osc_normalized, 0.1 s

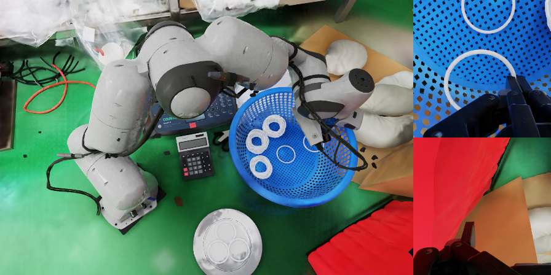R 348 -361 399, 48 -2 -88, -1 100 -3, 89. L 577 -8 114, 3 0 -100, 42 91 1, 5. Camera 55 3 963, 26 27 -93, 71 -71 0

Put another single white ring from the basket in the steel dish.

[0.000, 0.000, 0.000, 0.000, 0.000, 0.000, -1.00, -0.002, 0.002, -0.002, -0.001, -0.004, 0.000, 1.00]
